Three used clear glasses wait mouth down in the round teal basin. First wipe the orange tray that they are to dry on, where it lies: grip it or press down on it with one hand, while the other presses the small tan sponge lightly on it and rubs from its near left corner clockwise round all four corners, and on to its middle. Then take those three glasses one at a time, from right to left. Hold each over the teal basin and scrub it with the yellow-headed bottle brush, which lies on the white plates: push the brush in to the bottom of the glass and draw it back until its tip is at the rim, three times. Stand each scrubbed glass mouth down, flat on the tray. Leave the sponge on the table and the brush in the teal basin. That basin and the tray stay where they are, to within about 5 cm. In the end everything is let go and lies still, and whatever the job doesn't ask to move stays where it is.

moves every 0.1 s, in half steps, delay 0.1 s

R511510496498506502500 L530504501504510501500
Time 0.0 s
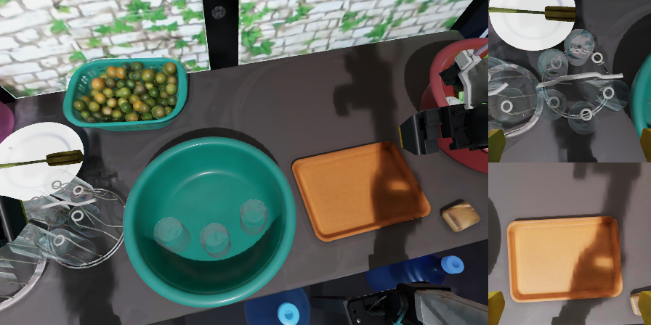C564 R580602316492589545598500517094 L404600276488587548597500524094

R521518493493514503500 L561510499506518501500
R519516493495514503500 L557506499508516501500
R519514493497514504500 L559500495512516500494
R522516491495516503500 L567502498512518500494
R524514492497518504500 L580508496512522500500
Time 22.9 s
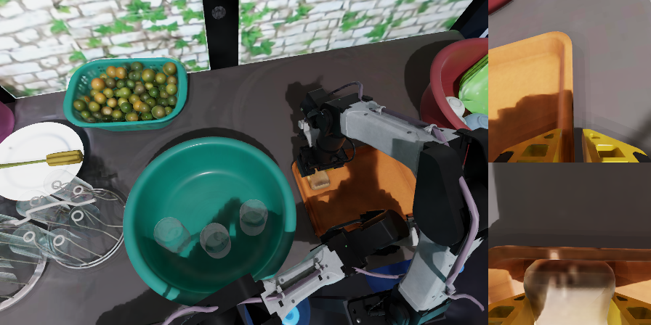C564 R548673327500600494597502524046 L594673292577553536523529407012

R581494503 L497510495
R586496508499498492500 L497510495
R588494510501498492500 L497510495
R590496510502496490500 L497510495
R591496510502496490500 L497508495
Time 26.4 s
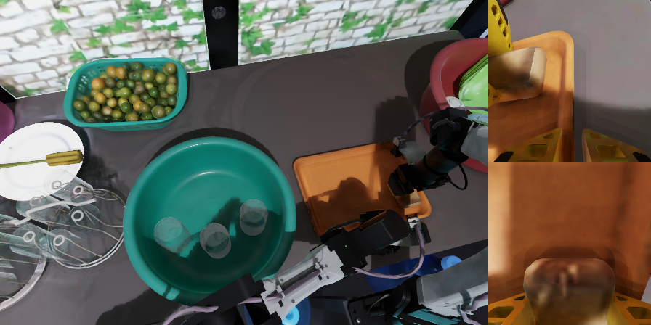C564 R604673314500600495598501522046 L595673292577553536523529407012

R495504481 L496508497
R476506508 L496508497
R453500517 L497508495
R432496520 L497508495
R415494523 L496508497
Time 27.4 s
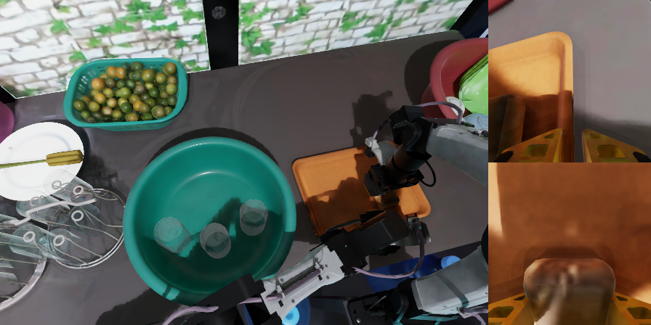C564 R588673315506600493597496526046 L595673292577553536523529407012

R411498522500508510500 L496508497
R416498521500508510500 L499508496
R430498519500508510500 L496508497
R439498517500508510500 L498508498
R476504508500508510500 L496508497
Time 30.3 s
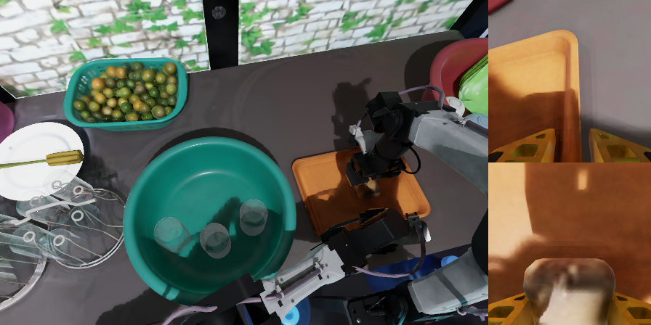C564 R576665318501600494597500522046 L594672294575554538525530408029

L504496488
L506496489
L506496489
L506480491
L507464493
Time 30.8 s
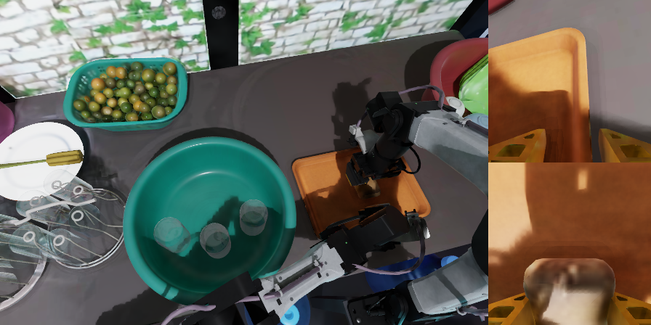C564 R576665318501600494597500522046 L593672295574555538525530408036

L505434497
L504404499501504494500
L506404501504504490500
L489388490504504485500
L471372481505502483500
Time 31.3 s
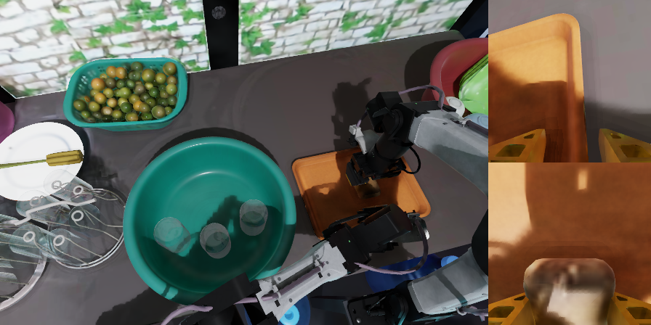C564 R576665318501600494597500522046 L590673293570562536522529407036

L463366476505502481500
L465346480506498475500
L487346492507498471500
L510346504509498469500
L526346514509498467500
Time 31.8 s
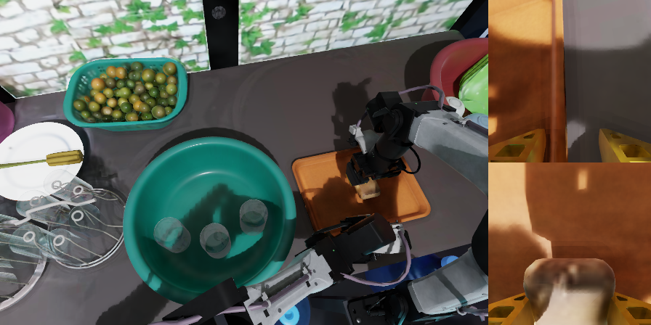C564 R576665318501600494597500522046 L578673287566567534520528406036

L530346515510498465500
L530344515510498465500
L530346515510498465500
L526352512509498469500
L499352504507494471500
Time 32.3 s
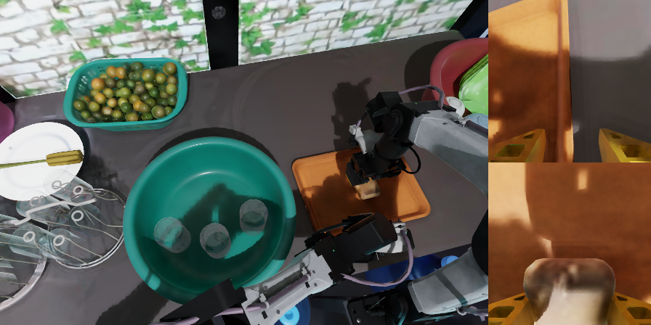C564 R576665318501600494597500522046 L580666288570562535522529407036

L471364493504490474500
L465406490501490484500
R500494500500498500500 L455438493496484489500
R500488500500494500500 L446458494493478493500
R500484502500492500500 L436452492491472493500
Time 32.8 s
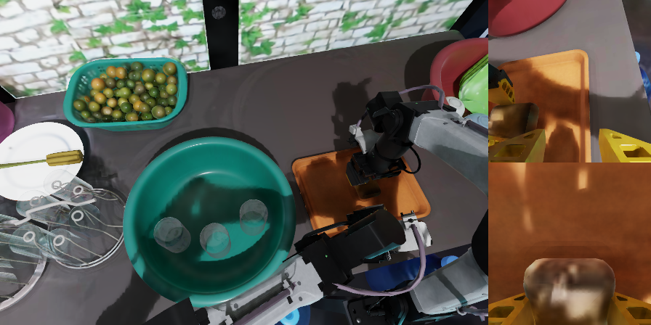C564 R576665318501600494597500522046 L576646286575553539529526408036

R500486502500492500500 L454446499496474489500
R494484513502484500500 L451434500496472485506
R489480520502476500500 L444438497494470485506
R483478528500470500500 L432442495492466487500
R485492518498476500500 L452454498496474489500
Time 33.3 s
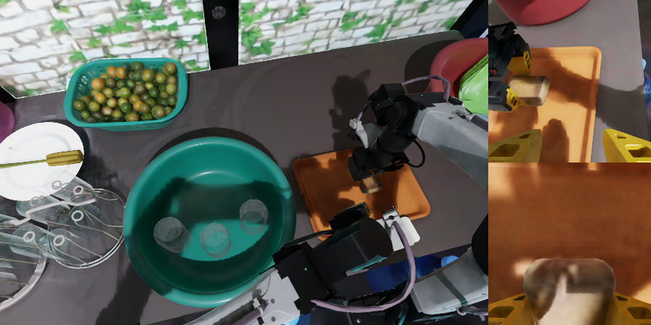C564 R575660321501600496596500528046 L564637285572550548545519413042

R478508527496472499500 L447454500496472489500
R472516536492468499500 L437462500494470489500
R464516547494464499500 L425460500492466489500
R462518551494462499500 L419456501492464487500
R462516551494460499500 L414458505492462485500
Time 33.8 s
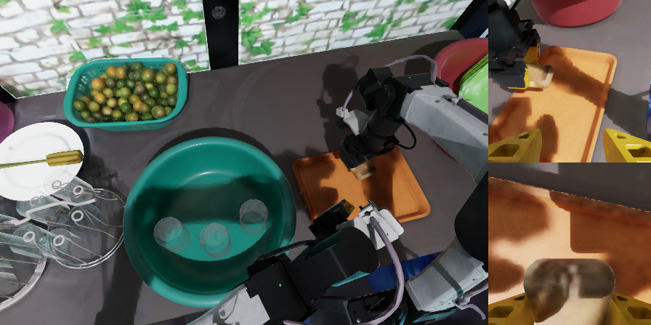C564 R570658330502600497590500543046 L553626284568546557560511421042

R463518553494460499500 L412466508492462487500
R464520551494460497500 L407478514490462488505
R464520551494460497500 L402482519490460488505
R462520551494460497500 L400484519490460488500
R464522549494462499500 L404488519490462486500
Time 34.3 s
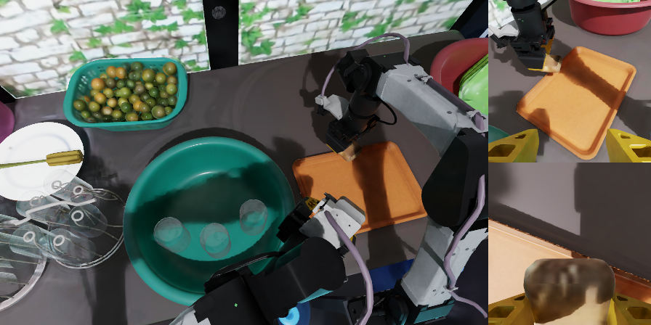C564 R562658342503600497578500562046 L536618285559543568575500434046

R466524547494462499500 L406492520492464487500
R467528543494464499500 L407500522492466489500
R467532541494466499500 L408504520491466491500
R468542535494468497500 L406504520491466491500
R471552532494470497500 L404504519489466490500
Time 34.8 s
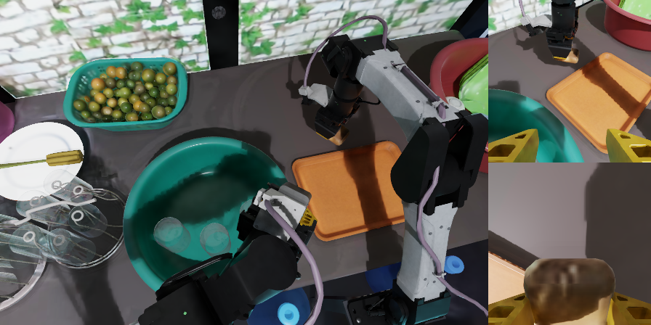C564 R556659353503600498565499576046 L519615288549542576586488451046

R476554523492474497500 L412504518491468491500
R484556510492480499500 L416504517491468491505
R491556503492486499500 L415506515491470491505
R494554497492490499500 L410508516491468491500
R495560493492490497500 L408506518491468491500
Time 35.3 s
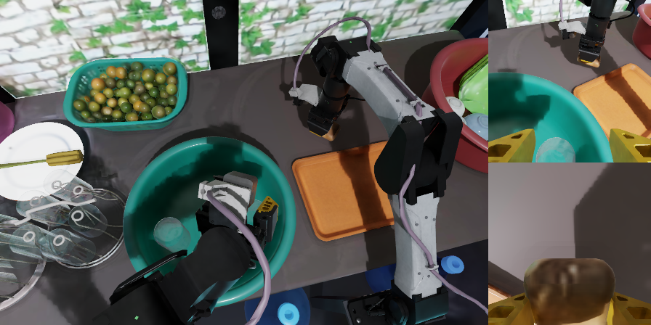C564 R553664358503600499557499582046 L502613291538543582592478468051

R496560487490492496500 L408506518491468491500
R499560480486494496500 L406508518489468490500
R497554479486494496500 L417510513491472491500
R497550481486494496529 L419510512491472491500
R497550479486494496529 L419512512489472490500
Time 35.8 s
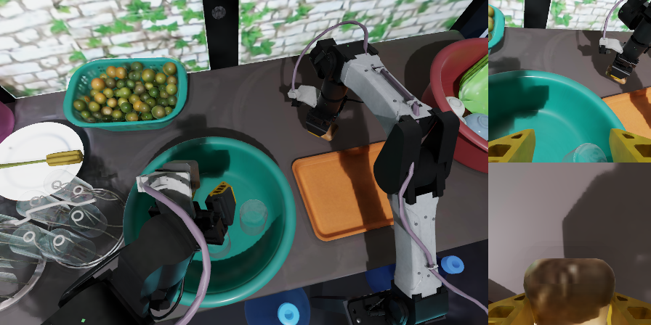C564 R552667359503600501556498583053 L484611295525543587594469489051

R497546481488494498515 L415510513487472490500
R497544481488494498500 L438510508489480490500
R497532479488494498500 L442508509491482491505
R497522479490492498500 L436506510492480489505
R497512483492492499500 L431506511490478488500
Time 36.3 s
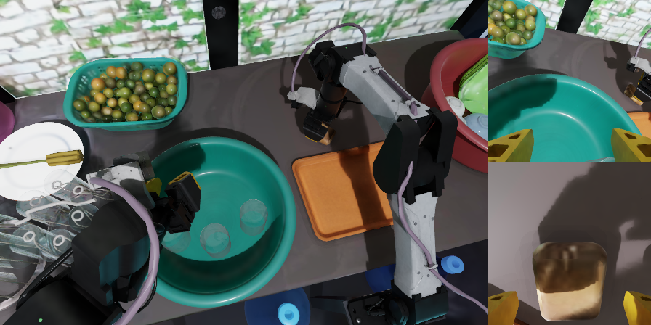C564 R553668359504600500555498583074 L466611298511547587592462509055

R495488483494492499500 L429502511490478488500
R493464483498490502500 L427496513492478487500
R490450488504490503500 L433486514494480487500
R483426491511488506500 L433478516496478485500
R476404486513488508500 L430476517497478483500
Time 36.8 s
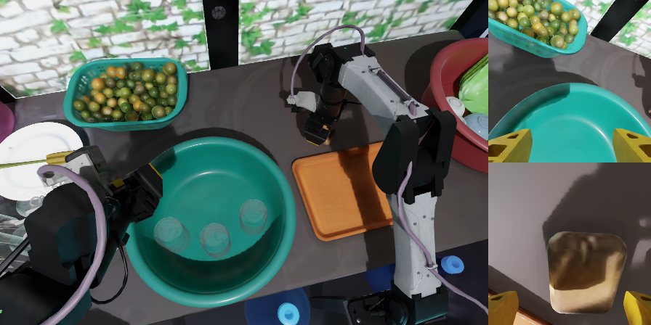C564 R553667355505600495552502585074 L450612300500553585586457527055

R471392479515488508500 L428480519497476483500
R465398468515488510500 L428486521494476485500
R460406461513486510500 L428492523492478485500
R459418449507486509500 L428498523490478486500
R455432438503488509500 L427500525490478484506
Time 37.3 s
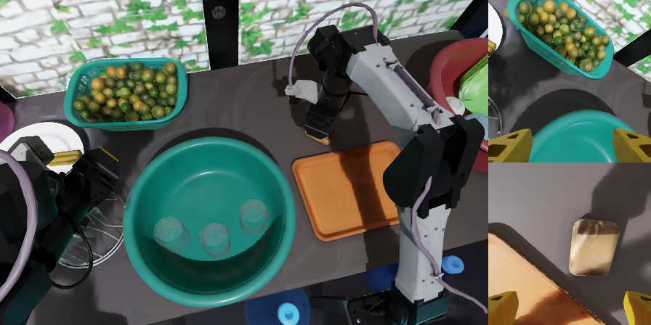C564 R548650351502600504547496588074 L433609303489556582575450544055

R454444430501488508500 L429500527492478485506
R455448428500490510500 L429502527492478485500
R453448426500490510506 L429508527490476484500
R453450424500492510506 L427510529490476484500
R453456424499492508500 L428510531492476485500
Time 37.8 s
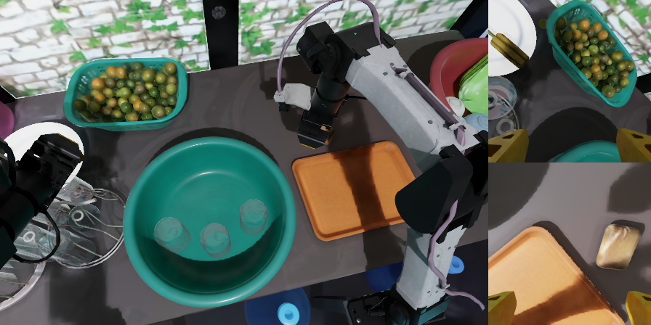C564 R539640339499600506538495592078 L416610306480562576560447559061

R452462421497492508500 L426512531492476485500
R452468420497494508500 L426516531492474485500
R452472420497494508500 L426518531490474486500
R452476418497494506500 L426522533490474484505
R453480416495494505500 L424522535492474485500
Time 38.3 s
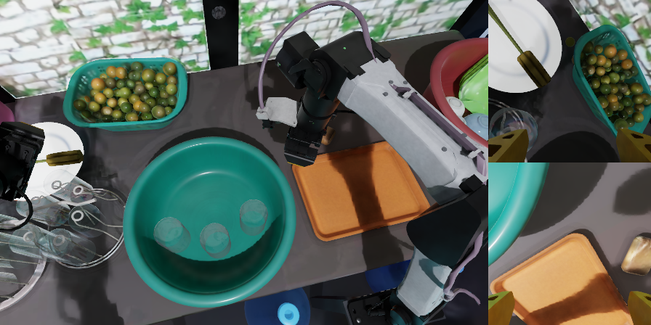C564 R527633324496600507530495595080 L398612312472569567541445573063

R455484416495496505500 L426524535492474485500
R457490416493496505505 L428530535490474484500
R457492416493496505505 L425532537490472484500
R456496418493496503500 L426534535492472487500
R458500418493496503500 L426538535492472487500
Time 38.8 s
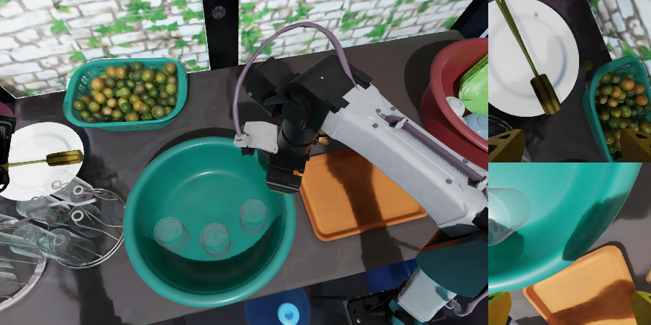C564 R518632311495600505523496597084 L384616317468574559523446581065

R460502421493496503500 L426540535490472486500
R464502423493498503500 L423542536490472486500
R473500441493500503500 L428542535492472489500
R483498457495502505500 L437540528491474491500
R493498470495504503500 L446536524491478493500
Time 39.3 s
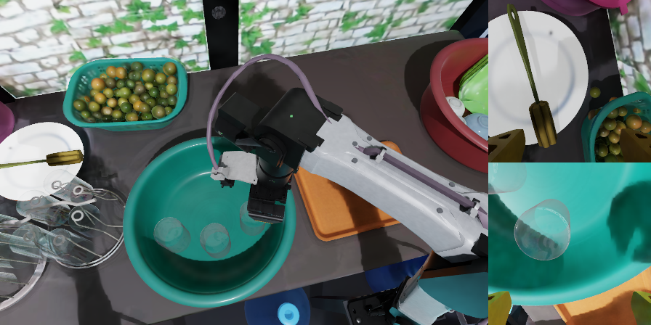C564 R510633297496600502518499598084 L370622324466580549504449586065

R494496475495502503500 L451532518493480495500
R494496477 L457532515492482497500
R495496479 L464530510492486497500
R497496481 L468528509492488499505
R499496484 L470528507492488499505
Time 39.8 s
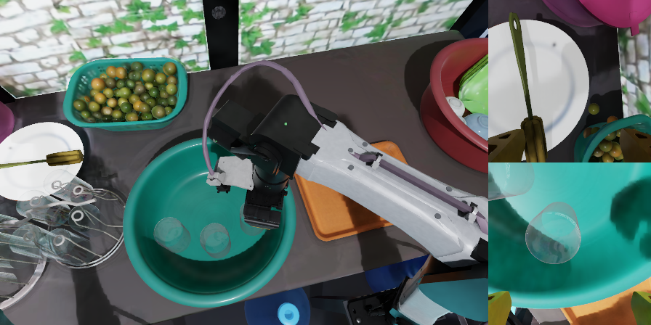C564 R508633295496600502518499598084 L364625328466583545493450586067

R500496486 L470528507492490499500
R500496486 L472530508492490499500
R500496486 L471532506492490499500
R502496488 L477532504492492501500
R501496492 L482528501492492501500
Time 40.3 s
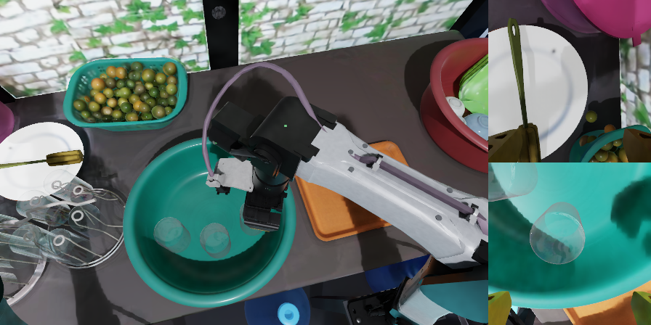C564 R508633294496600501519500598084 L361626329466584543488451586070

R501498496 L486526500492494501500
L486524500491496503500
L486524498491496503500
L488526498491496503500
L490524498492496501500
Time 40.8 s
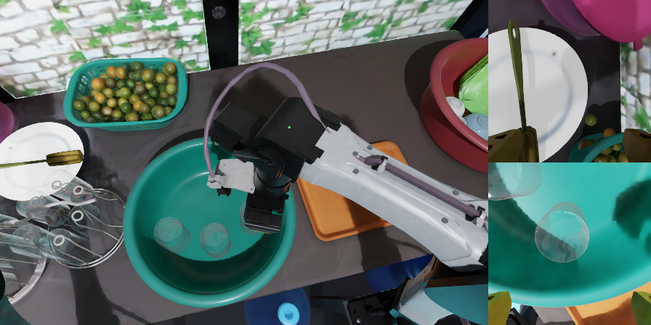C564 R508633293495600500519501598084 L360627330465584542487452587070

L494514499
L496504499
L498496500
L500496500
L500496500
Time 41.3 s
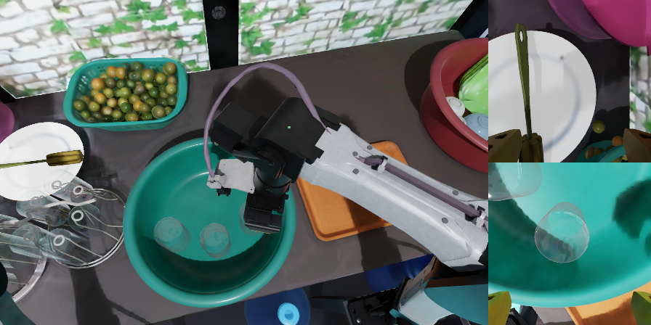C564 R508633293495600500519501598084 L358630329464585538486455588070

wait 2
R496510499 L502512498500502498494
R494518499 L503526494499502494494
R489536494 L506556489496504487484
R487548494 L513576484495504483484
R487550492 L517576484497506481490
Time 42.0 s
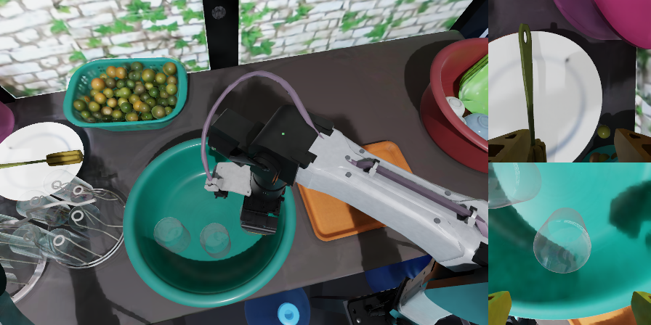C564 R506637293494600501519501598084 L357636329466587536484456589054

R489554492 L521574485497508479484
R489560494 L520568489499508480484
R493558495 L520564491501508482492
R497564495 L517570497500508486495
R498570498497502495500 L516574501498508486500
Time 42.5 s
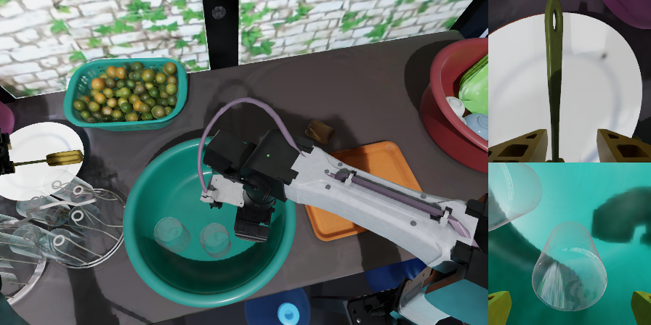C564 R503647292492600501518500598084 L358651326474590534481460590032

R504572499497500493500 L514570504498508489500
R507566497495500491500 L512572504496508489500
R507554497495500491500 L512564500495508491500
R504544499495500491500 L512550500495506491500
R504534499497500491500 L512536498497506493500
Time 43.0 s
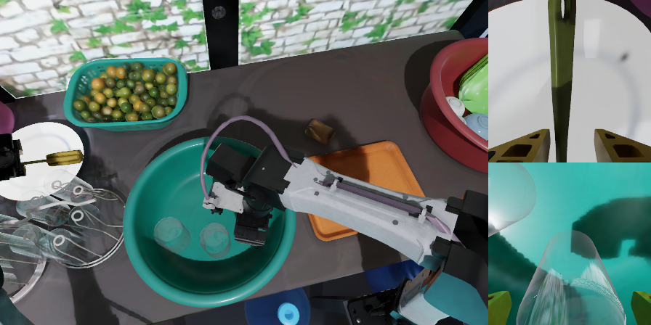C564 R503655291492600502519500598084 L358660328477591535480461590030

R504530501497500493500 L512530498497506493500
R504526501497500493500 L512524498499506494500
R504524501497502493500 L513524496497506493500
R504522501497502493492 L513524496497506493492
R504522501497500493492 L513524496497506493492
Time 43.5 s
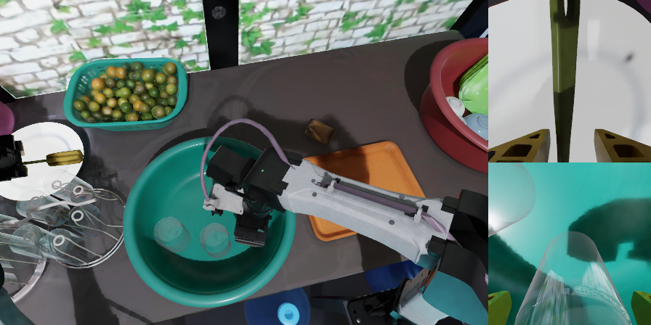C564 R503657291492600501519500598083 L358661328477591535480461590027

R504520501497500493484 L511524496497506495484
R504514501499500496484 L507518497498504498486
R502506502500500498484 L504510499500504498490
R502500502500500498484 L502506498498502498493
R500500502500500500484 L503506496498500500494
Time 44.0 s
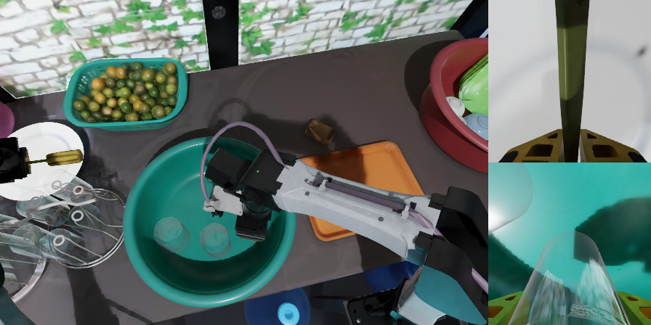C564 R503659291494600500519501598058 L359663328480591535482461590007

R500500502500500500484 L503504496498500500494
R500500502500500500492 L503504496498500500495
R500500502500500500492 L503504496498500500495
R500486502500500500492 L503488496
R500472502 L503472494
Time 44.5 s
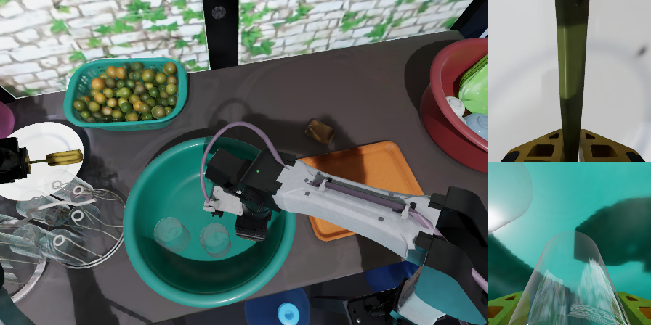C564 R503659291494600500519501598058 L359663328480591535482461590007

R495434503503502509490 L503428494502500500495
R489396506507504517490 L501384496506500503495
R480374509514506537490 L491338509521500509495
R478390509514504539490 L482348523528500515495
R483386503515506545490 L485328518534500516495
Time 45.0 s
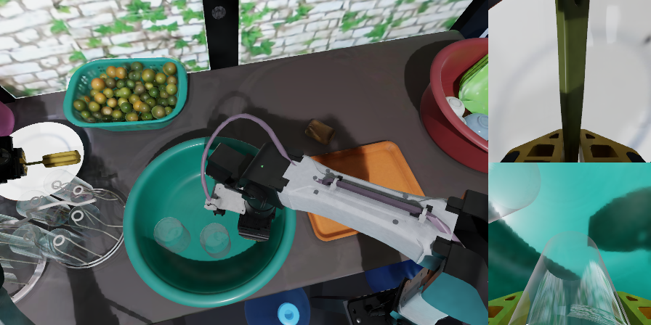C564 R505652290493600500519501598058 L361657324484594530481467593007

R490420500509504534490 L490356513528500513495
R496432497507504532490 L492346513532500513495
R501438494507504533490 L492340511532500513495
R501432494508506538490 L494330509534500514495
R501438494507504530490 L494350509532500515495
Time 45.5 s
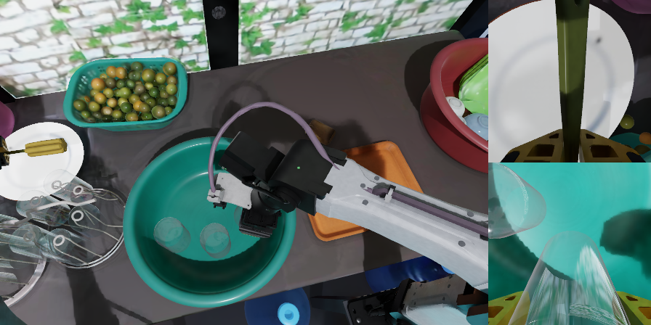C564 R502641291475597507521498598058 L360643325482591538481459589007

R501448494504504523490 L497372508526500514495
R499450494504504525490 L514372502525502510495
R501444494507504533490 L528362500527504508495
R501430492510506540490 L540344500533508509495
R503436492507504532490 L532354503531506511495
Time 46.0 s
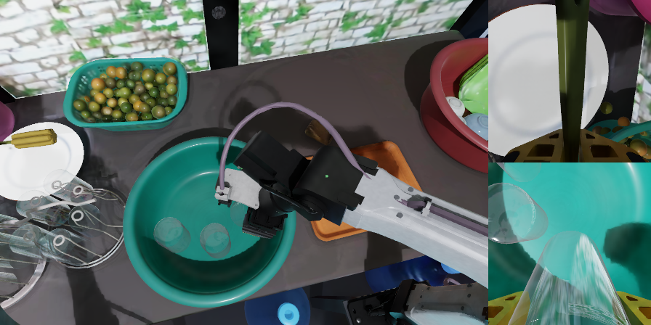C564 R502635291461591513525497597058 L362631325482588544483453586007

R502440490505504531490 L551372498527510506495
R499446494507504533490 L575396498522514501495
R503444492509504536490 L594414495518518499495
R504436490508504538490 L606428495517520497495
R504436490508504538490 L604438492515520496495
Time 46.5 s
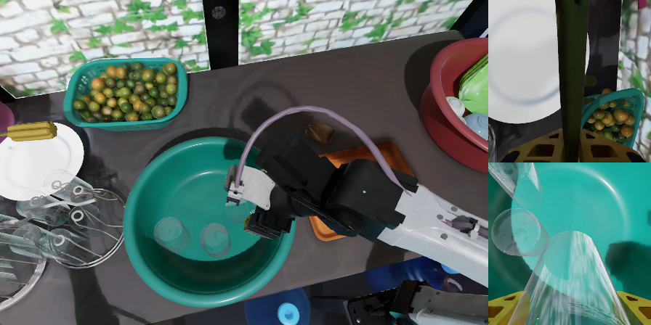C564 R502629290447582519528496596058 L373621323487585551489448585007

R502438490508504538490 L600444494515520496495
R504440490508504538490 L600446494515520496495
R504442488508504538490 L600446494515520494495
R506442489508502538490 L600446494515520494495
R506442489508502538490 L600448494515520494495
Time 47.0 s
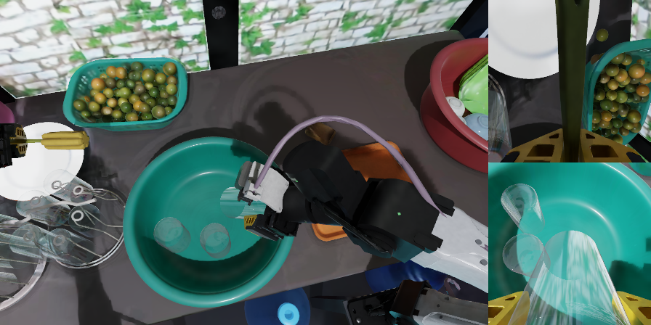C564 R501623290432569525532497595058 L392622321499586550497450586007

R506442491508502538490 L600450494513520494495
R506444489506504537490 L600450494513518492495
R506444489506504537490 L599452491513518492495
R506446489508504538490 L601454490514516490495
R506446489509502536490 L599454489514516490495
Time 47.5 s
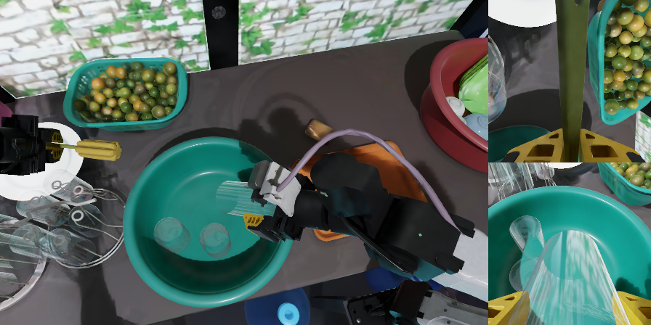C564 R501618289421554531535498594058 L409623319510587548506451587007

R508448487509502534490 L599454491514516488495
R508448487507502533490 L595454491514514488495
R508450487507502532490 L586454491514512490495
R508456489506500525490 L566452492513508492495
R507458491505500521490 L556450495513506492495
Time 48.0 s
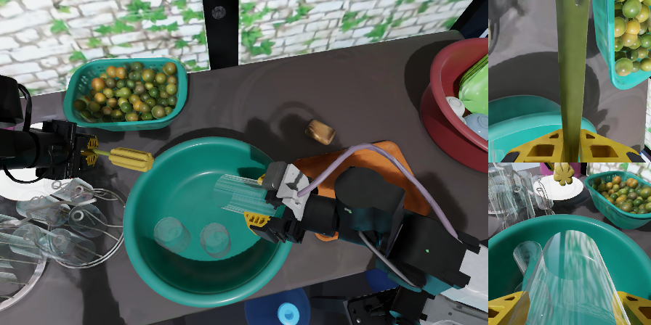C564 R501613289414538535538500592058 L426624317521587546513451586007

R506458491507500521490 L547452495513506492495
R506456489507500521490 L547452495513506492495
R508458489507500519490 L543452495513504494495
R507460491507500519490 L539450496515504494495
R506460491507500517490 L535450497515502494495
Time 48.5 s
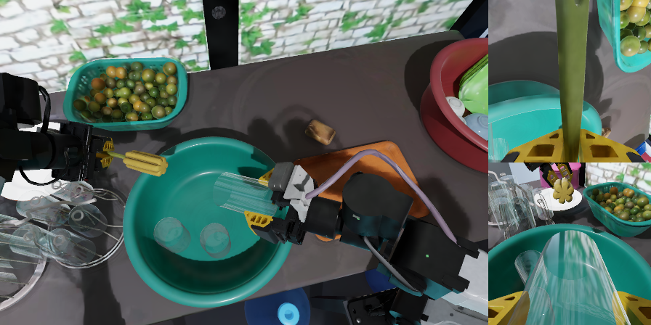C564 R502611289412530537539502592058 L434625317525586544516452586007

R507460491507500517490 L533452497515502494495
R507460491507500517490 L533452497513502494495
R507458491507500517490 L533452495513502494495
R506462491506500515490 L527450496513502494495
R506464491506500513490 L521450497513500496495
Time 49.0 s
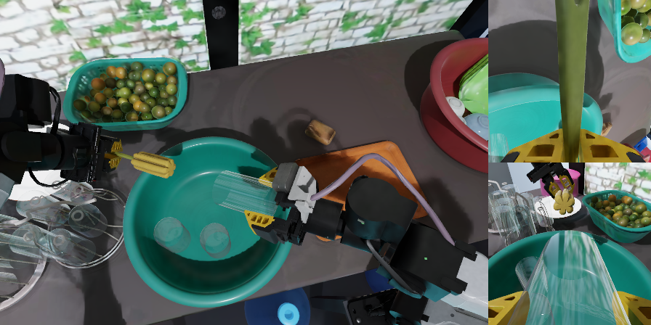C564 R502611289411527538540503592058 L437625316527586543517451586007

R506464491506500511490 L516450499515500496495
R506462491506498511490 L516450499515500496495
R505468493507498509490 L515450496515500496495
R503480496503500507490 L515450496515500496495
R500490500 L512456498512500498495
